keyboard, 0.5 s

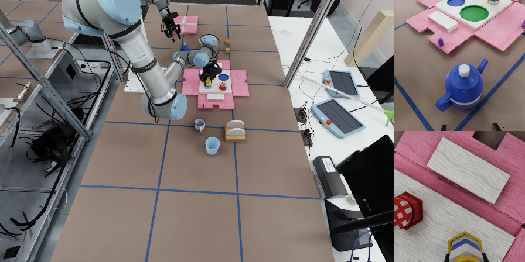R 76 949 1048, 0 100 0, -88 0 -48, 41. L -155 895 1480, 40 82 -42, -72 0 -69, 59. Camera 1004, 0 83 56, 100 0 0

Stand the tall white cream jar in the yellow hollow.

R> a7 r41 s27 z17 L> d44 f23 s41 e2 z28
